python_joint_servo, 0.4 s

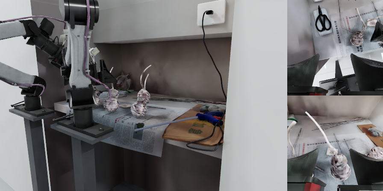R joints 64 73 13 46 79 2, 244 -56 136, 96 -26 -5, -25 -95 19, 85. L joints 15 27 42 -54 22 17, 176 167 188, 79 -17 -59, -21 -98 0, 86. Camera -408 -727 258, 79 58 -20, 59 -81 0
right.servo_j([1.117, 1.271, 0.229, 0.805, 1.372, 0.037])
right.gripper.move(0.085)
left.servo_j([0.271, 0.478, 0.725, -0.941, 0.381, 0.300])
left.gripper.move(0.086)

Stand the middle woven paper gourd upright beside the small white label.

right.servo_j([1.124, 1.269, 0.251, 0.792, 1.391, 0.019])
left.gripper.move(0.087)
